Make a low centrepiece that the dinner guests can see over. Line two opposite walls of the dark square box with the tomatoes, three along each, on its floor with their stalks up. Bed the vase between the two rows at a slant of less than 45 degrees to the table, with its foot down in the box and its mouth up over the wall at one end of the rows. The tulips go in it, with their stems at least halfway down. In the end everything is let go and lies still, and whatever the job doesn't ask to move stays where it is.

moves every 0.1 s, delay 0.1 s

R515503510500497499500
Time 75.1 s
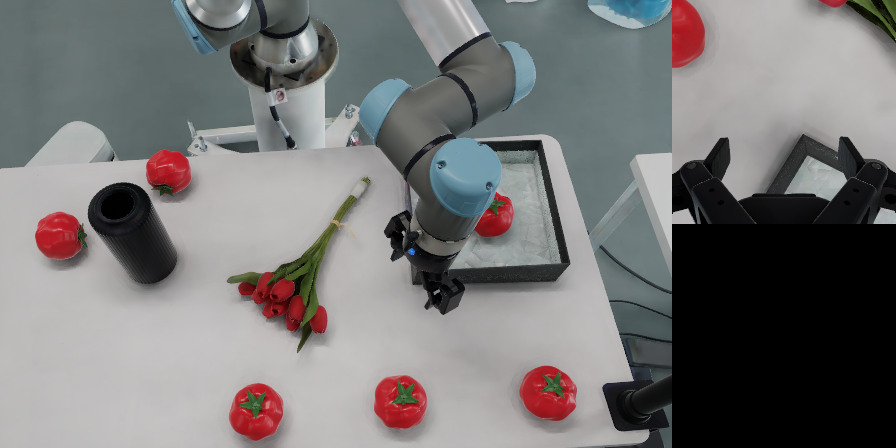C562 R534716339493600499551503414088

R550510538500489498500
R589517575501480496500
R606521603501474495500
R592521607502475495500
R560514580501482497500
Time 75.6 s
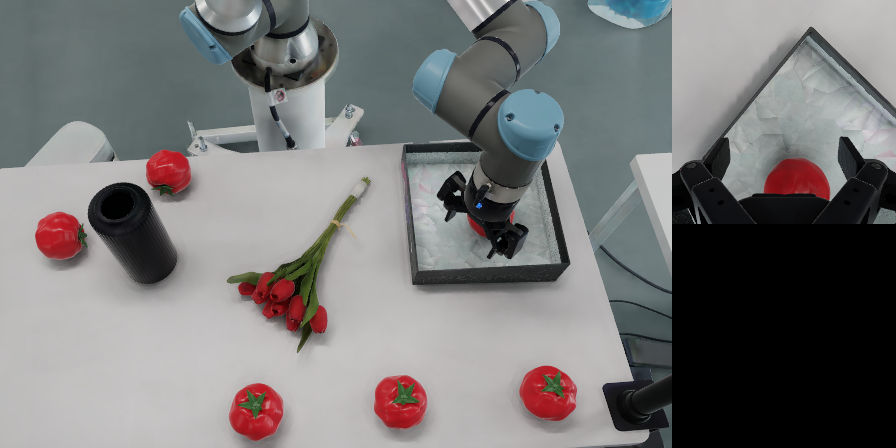C562 R563722366497600499570501429088

R527506539501492498500
R507500509
hold
hold
hold
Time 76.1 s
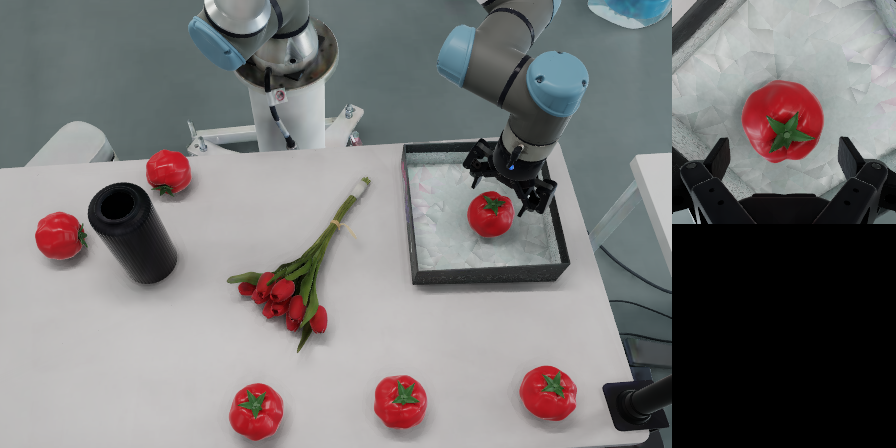C562 R574725381500600500578500437088

R500505500
R500511500
R500517500
R500518500
R500518500
R500517500
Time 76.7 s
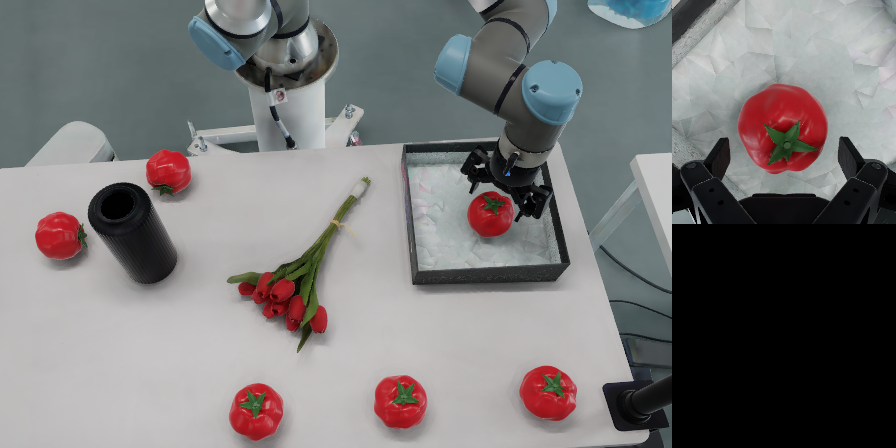C562 R574730381500600500578500437088

R500515500
R500514500
R500512500
R500508500
R500506500
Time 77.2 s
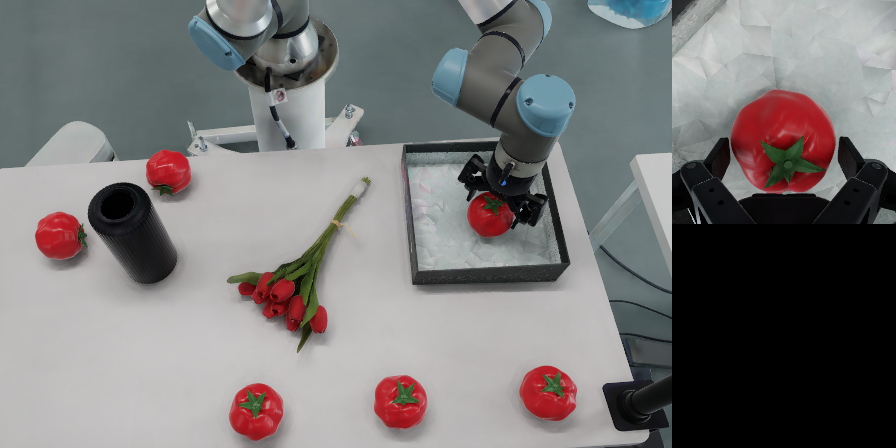C562 R574736381500600500578500437088

R500506500
R500506500
R500505500
R500503500
R500502500
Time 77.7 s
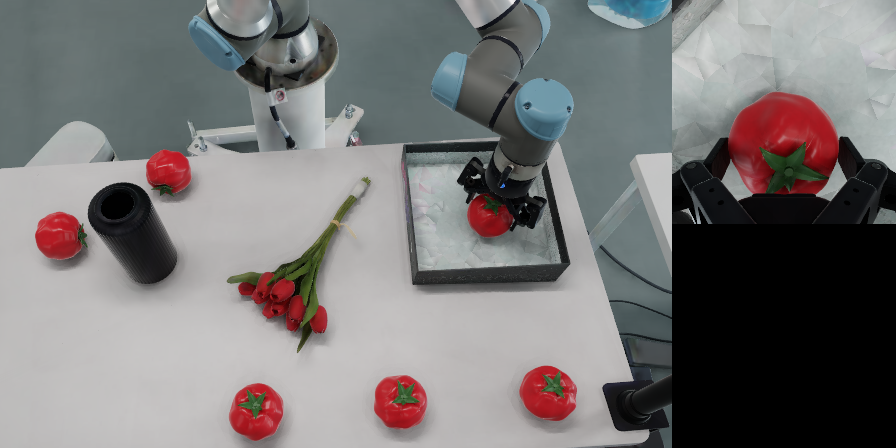C562 R574738381500600500578500437088

R500501500500500501460
R500501500500500501460
R500501500500500500460
R500500500500499500460
R501500500500499500460
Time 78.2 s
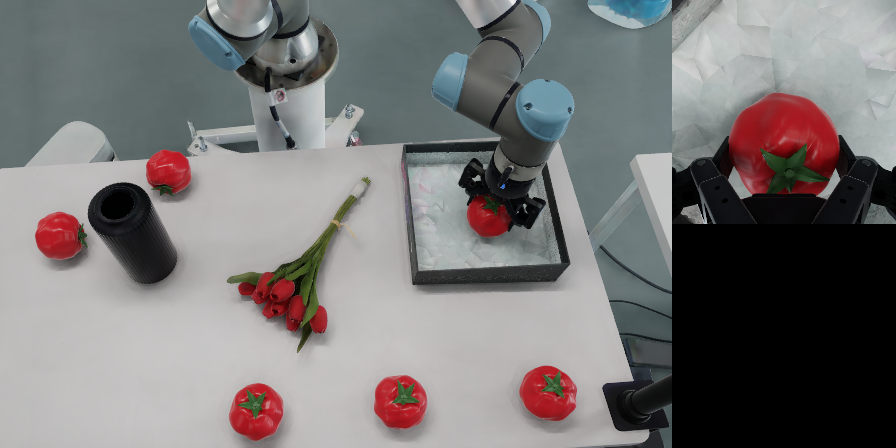C562 R574738381500600500578500437080

R500500501500500500460
hold
hold
hold
hold
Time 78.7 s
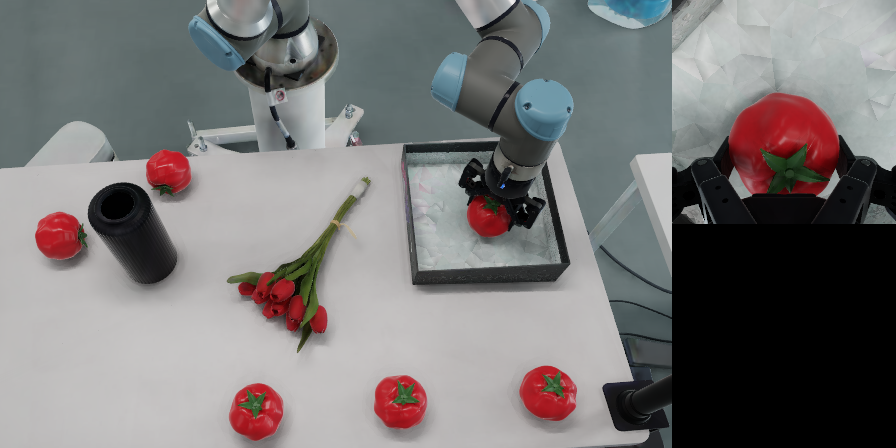C562 R574738381500600500578500437079

R500494500
R500488500
R501483500
R501482499
R501482499
R501487499
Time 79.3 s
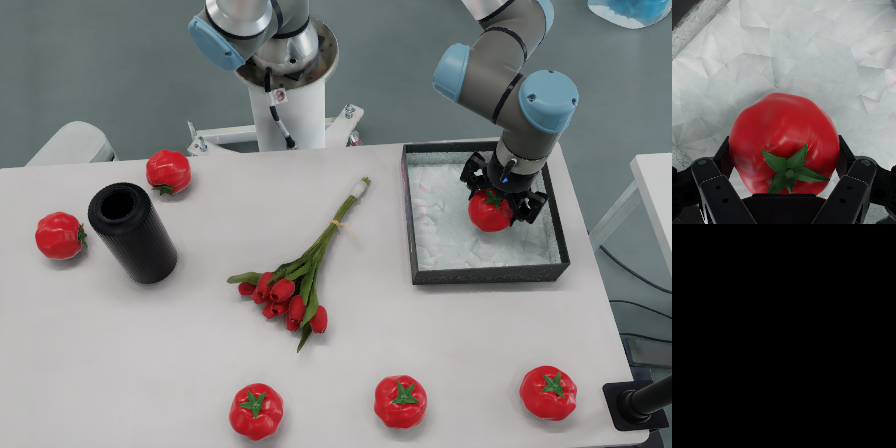C562 R574733381499600500578501437079

R501493499
R501498500
R501498499
R501498499
hold
hold
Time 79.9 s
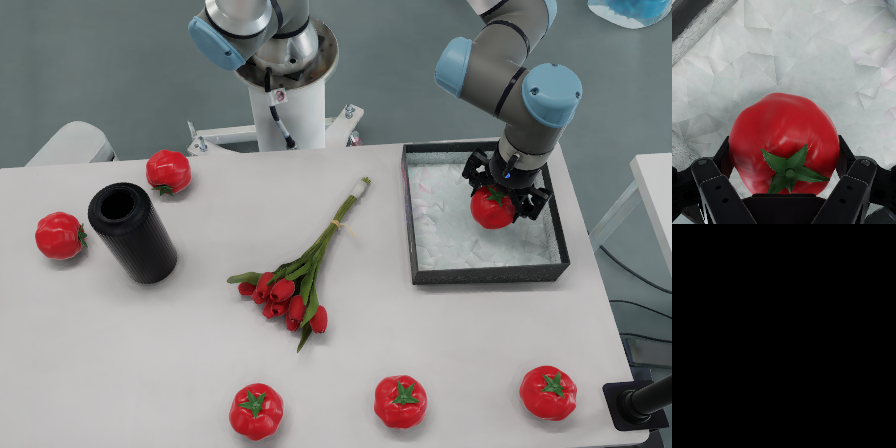C562 R574731381500600500578500437079

hold
R487492489496501503490
R457474466489505510490
R429456447482508516490
R433456452483508515490
R463475475490504508490
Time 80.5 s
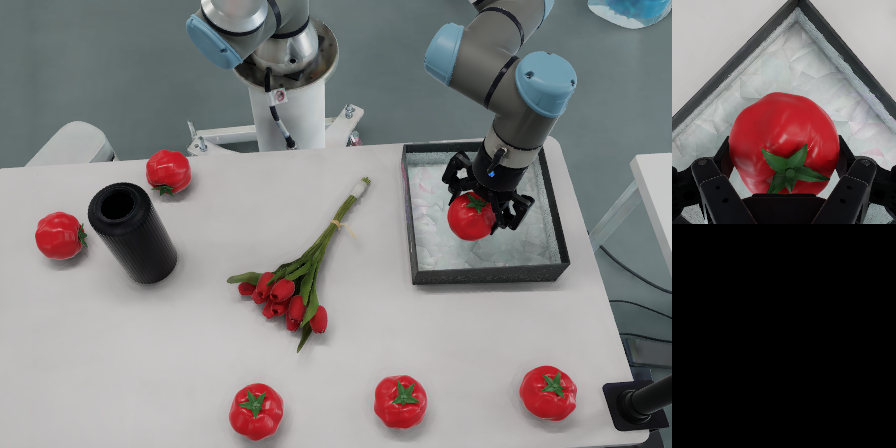C562 R558721369486598486574501433079

R490493493497502502490
hold
hold
hold
hold
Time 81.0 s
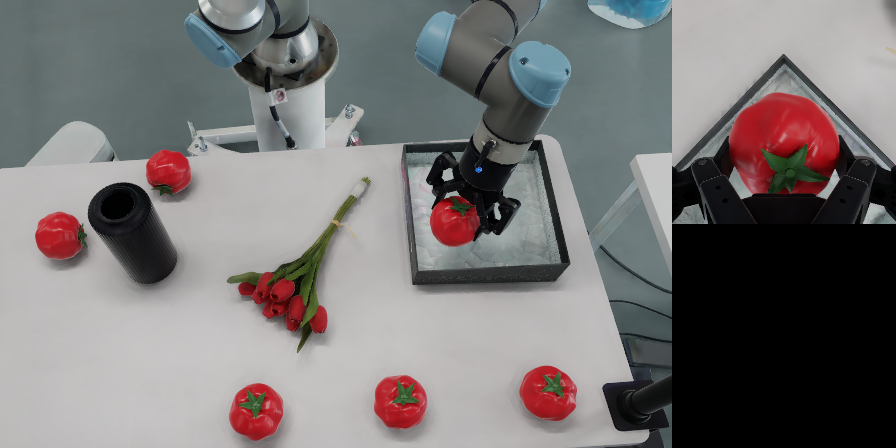C562 R553717365482597481572500431079

R499507499
R499513499
R498517498
R498517499
R497517498
R498516499
R497516498
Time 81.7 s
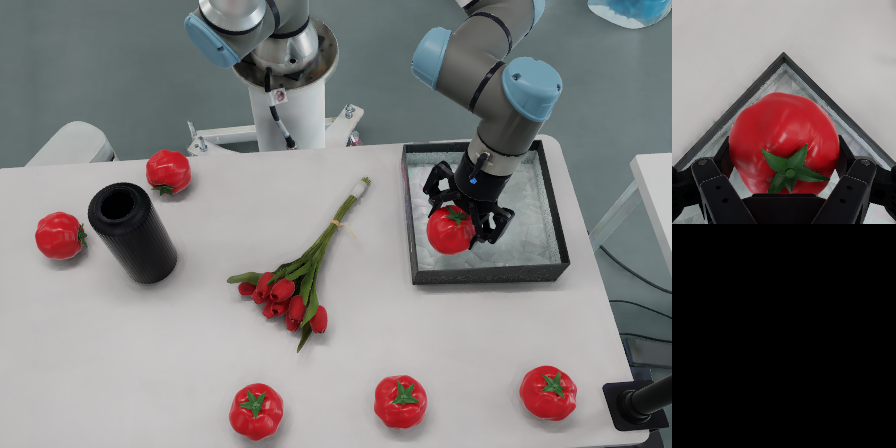C562 R552723364482597481572500430079

R498517498
R497518498
R498517498
R497517499
R498516498
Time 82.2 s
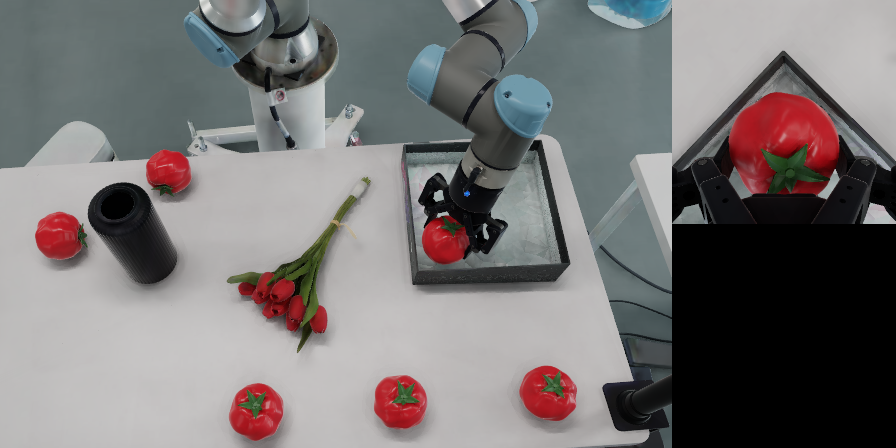C562 R551730363482597481572500430079

R498515499
R498513499
R498510499
R498508499
R499506499
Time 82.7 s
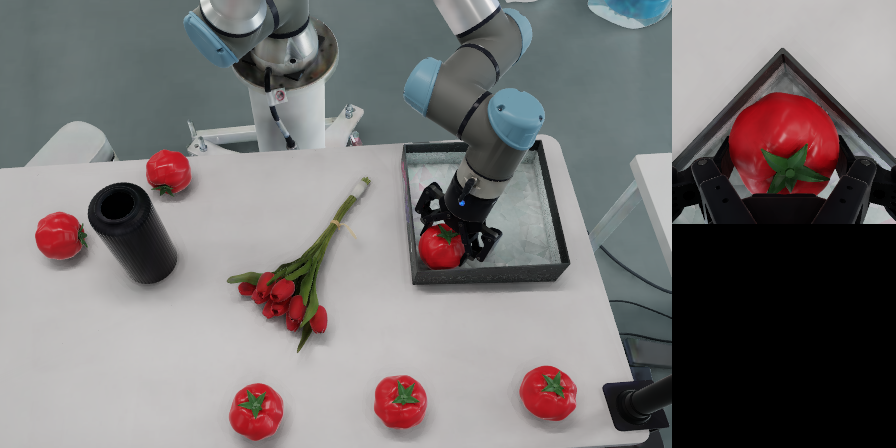C562 R550736363482597481572500430079

R499505500
R499503500
hold
R500501500500500501514
R500501500500500501510
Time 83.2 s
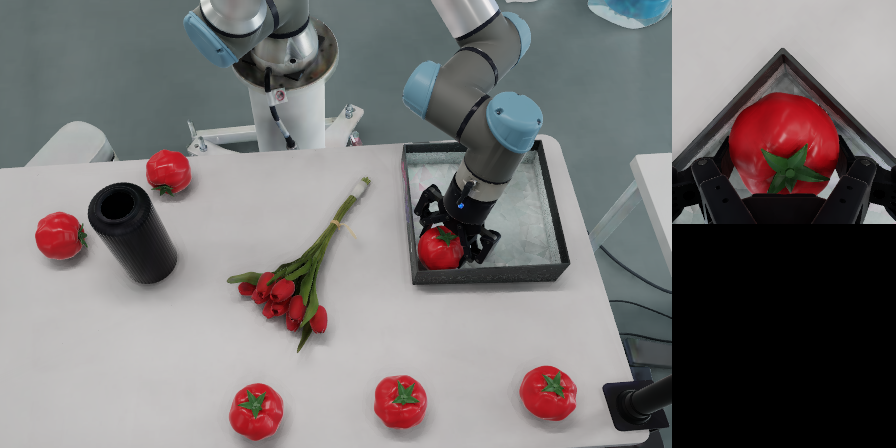C562 R550737362482597481572500430079

R500500500500500500510
R501500500500499500508
hold
hold
hold
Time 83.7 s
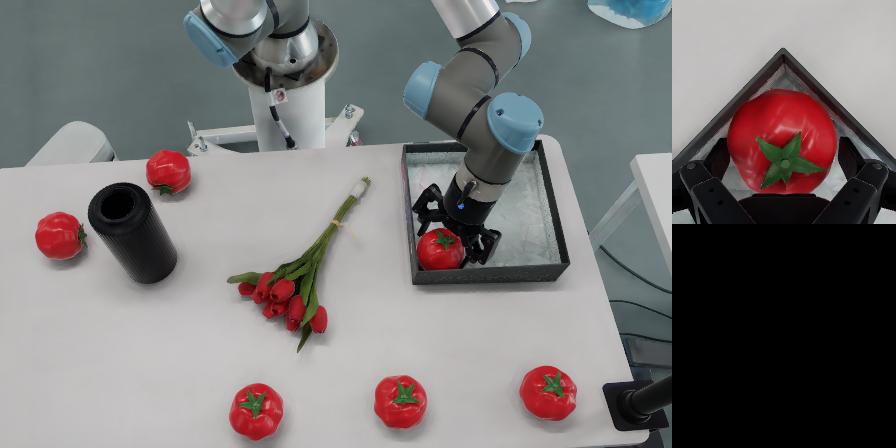C562 R550737362481596481572500431088

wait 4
R500494501
R501488502
R501483502
R502482501
R502482501
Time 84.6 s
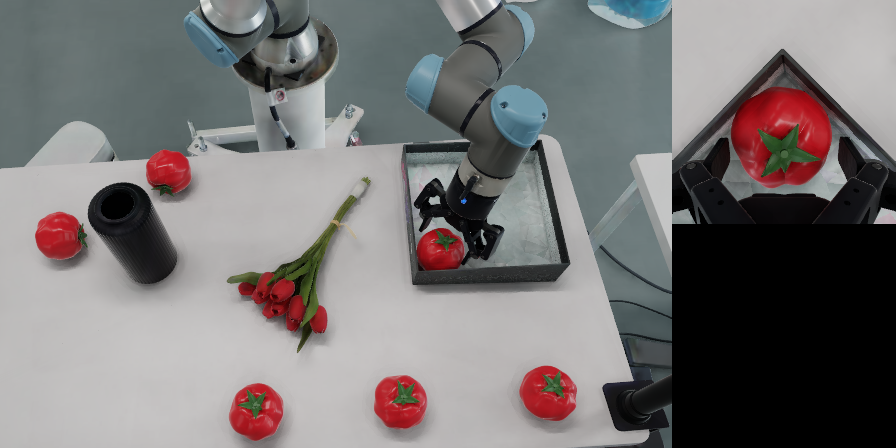C562 R550733363481596481572501431088

R502482501
R501483501
R501483501
R502483502
R502482502
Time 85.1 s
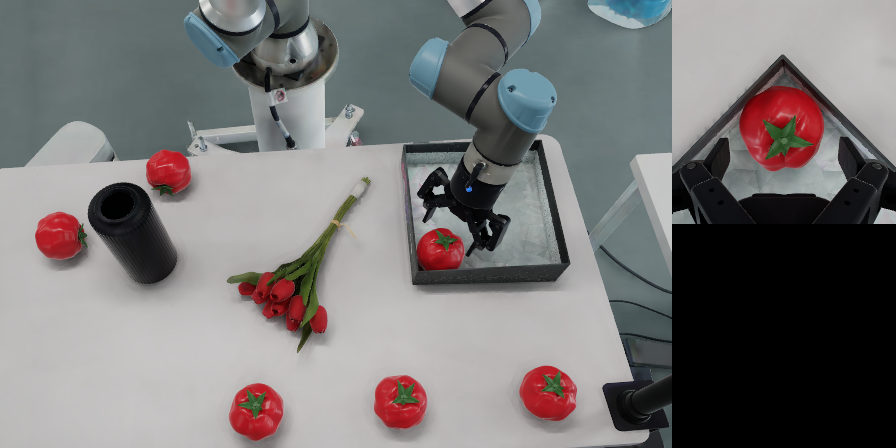C562 R551726364481596481572501431088

R502488501
R501493500
hold
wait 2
R497499494500504499500
R489499476501513497500
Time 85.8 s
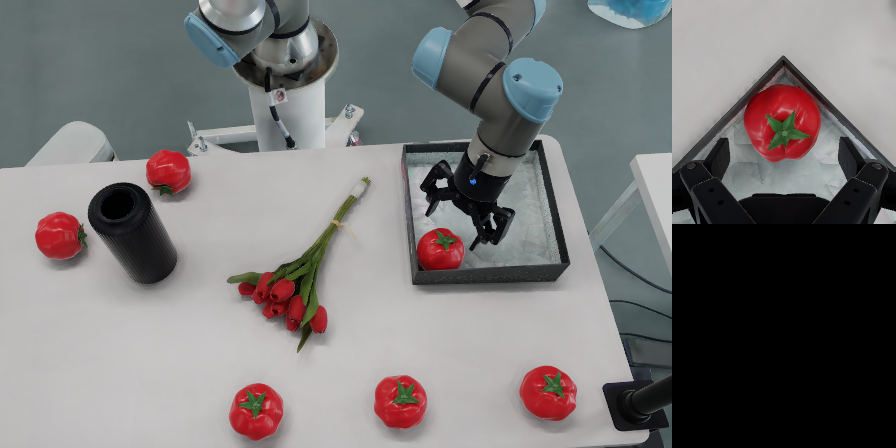C562 R552722364481596481572501431088

R475499451501526494500
R458500427501538492500
R438502411501547490500
R419504402501553489500
R400507402501556489500
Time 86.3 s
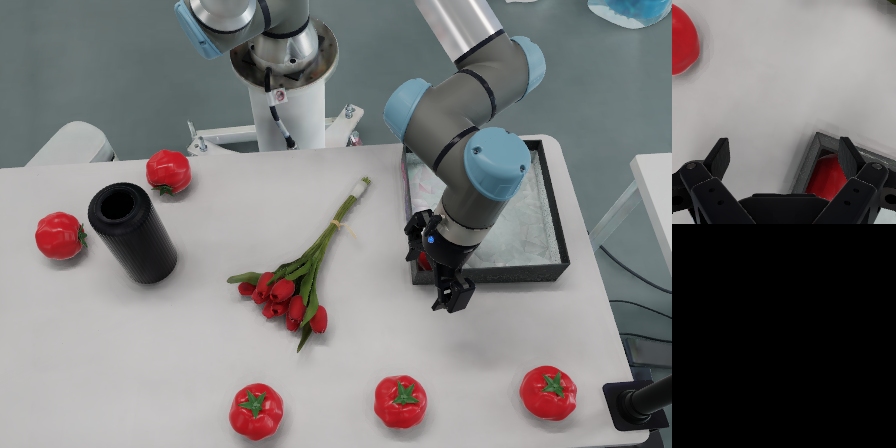C562 R535721336485598491529495404088

R388508410501556490500
R382510423502553490500
R389511440501546492500
R408510459501536493500
R439507476501523496500
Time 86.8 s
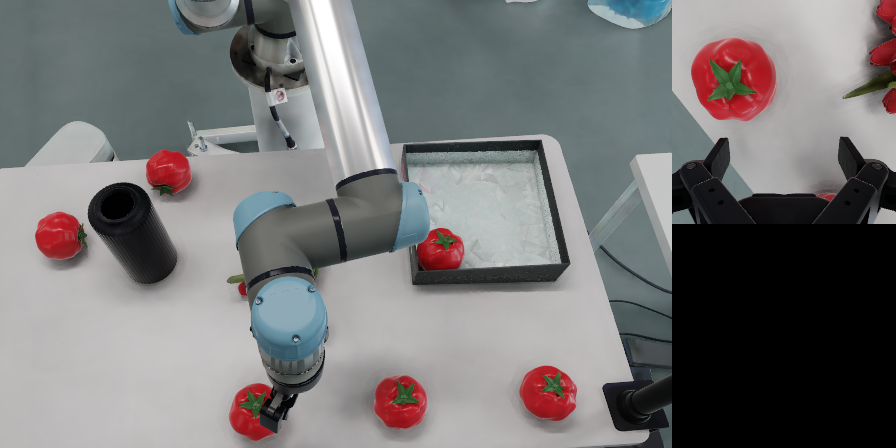C562 R486725299497600500449498414088

R472504491501510498500
R493503498
R499502501
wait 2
R499507500
R499513500
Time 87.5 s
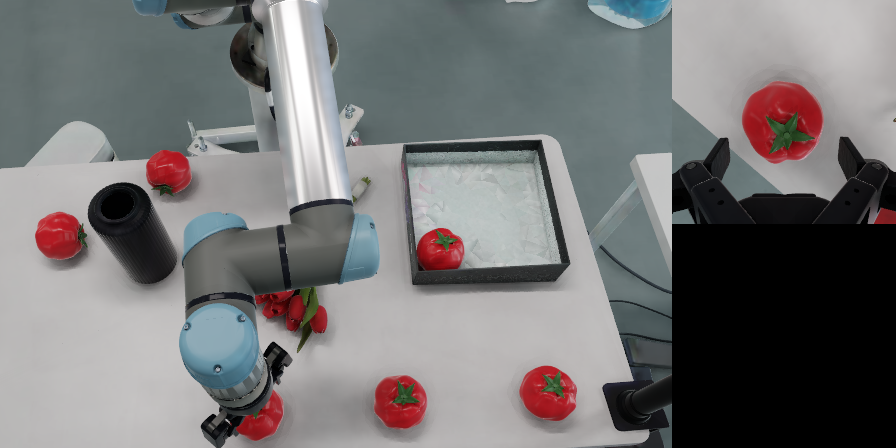C562 R475726295500600501437500422088

R499517500
R499518501
R499518500
R499518500
R499515500
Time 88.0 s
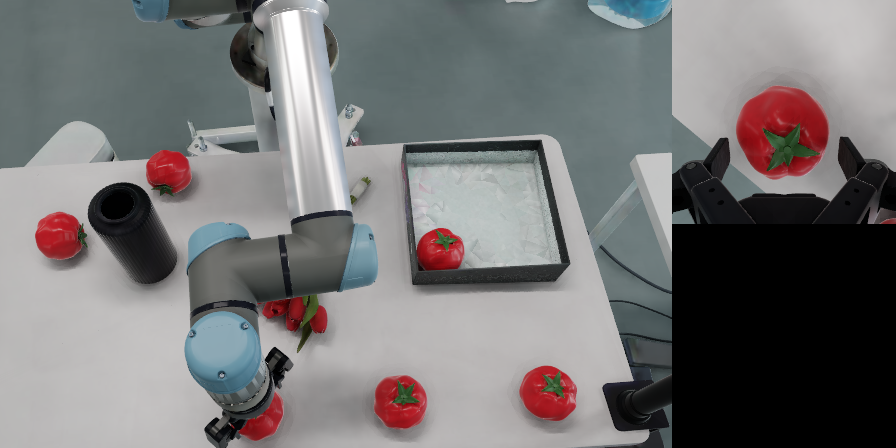C562 R475733295500600501438500422088

R499513501
R499512501
R499511501
R499509501
R499506500
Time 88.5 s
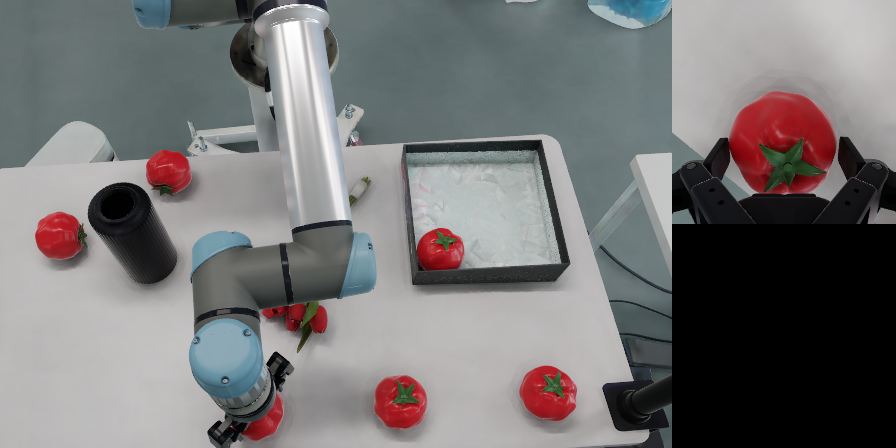C562 R475738295500600501438500422088

R499505500
R499503500
hold
R499501500500500500460
R499501500500500500460
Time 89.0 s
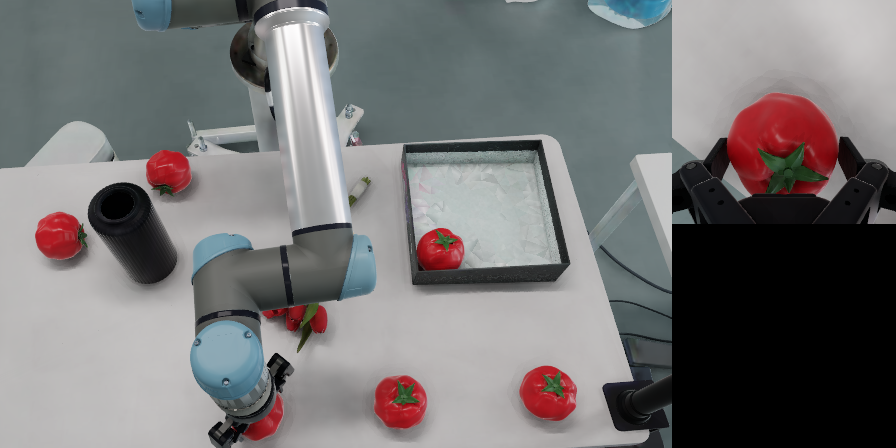C562 R475739295500600501438500422088

R499501500500500500460
R499501501500500500460
R499501501500500500460
R499501501500500500460
hold
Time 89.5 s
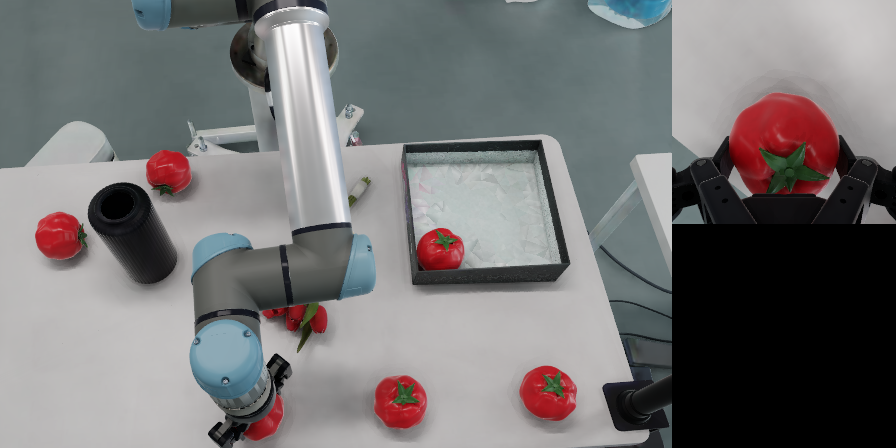C562 R475739295500600500438500422080

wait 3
R499495501
R499489501
R500484501
R500481499
R500481499
R500481499
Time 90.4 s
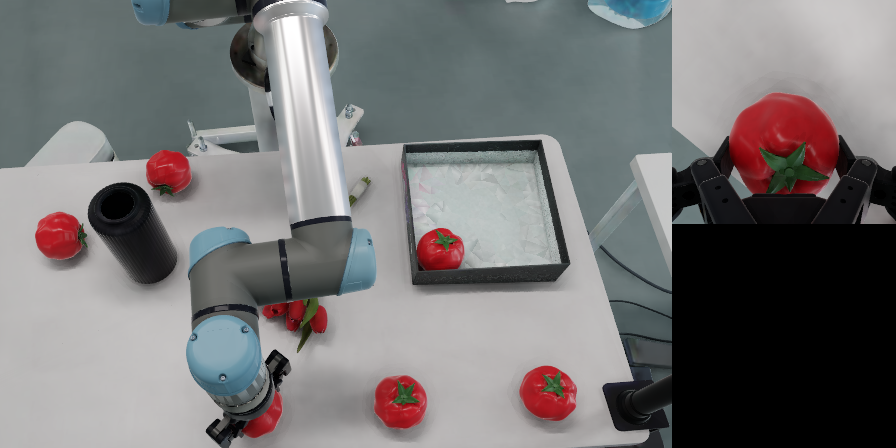C562 R475735295500600501438500422079

R500481499
R500481500
R500481500
R500481500
R500480499
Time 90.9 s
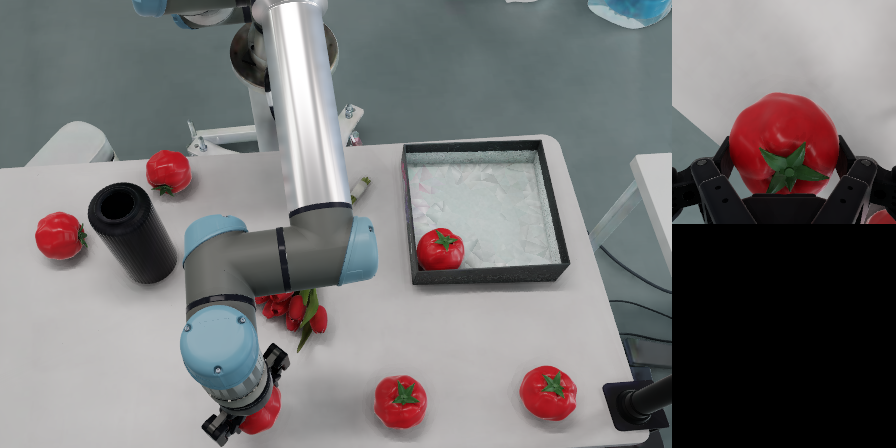C562 R475727295500600501438500422079

R500481499
R500487499
R500494499
R500497500
R500497500
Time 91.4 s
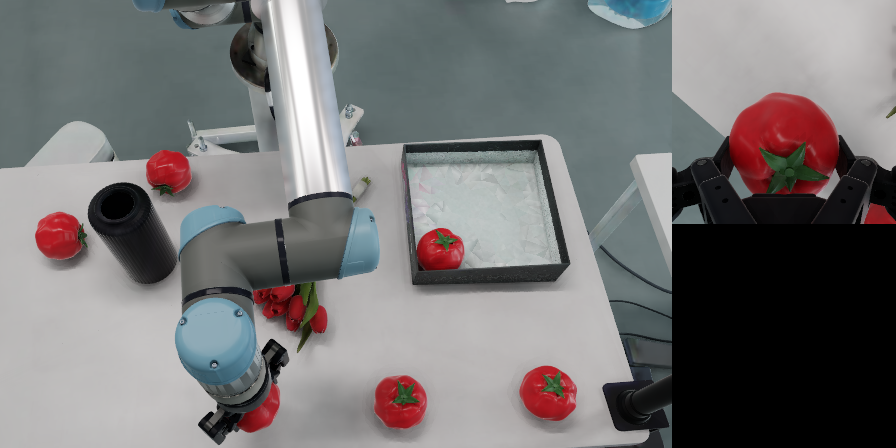C562 R475722295500600501438500422079

R500498500
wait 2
R510498501
R537495505498501500490
R577491514496501499490
R613487527494502499490
R637485544493502497490
R650484562493503496490
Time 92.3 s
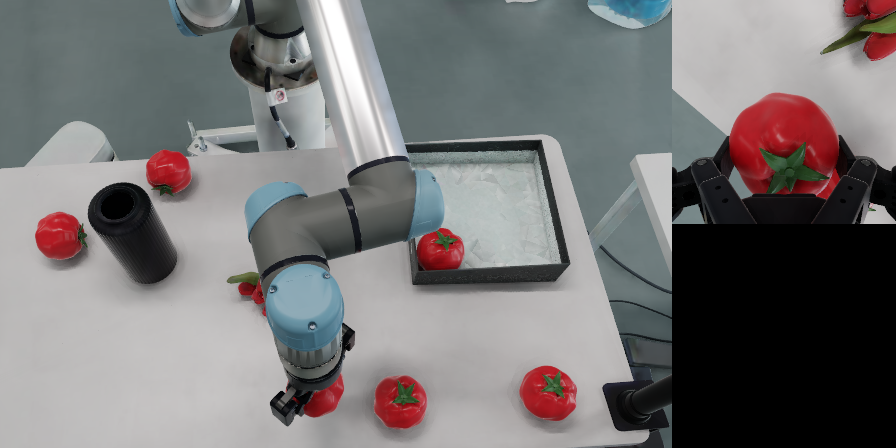C562 R504719301501600495436497423079

R598490545495502496490
R596490556495502496490
R600491572495502494490
R588491565496502495490
R574493567497502494490
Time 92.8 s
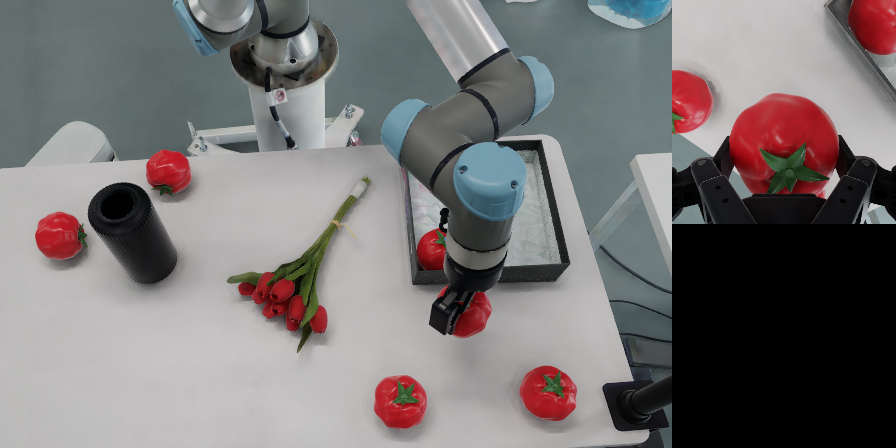C562 R556713330508599486433495426079

R570494574498502494490
R583493595498501492490
R557494575499501493490
R534497549499501495490
R514499522
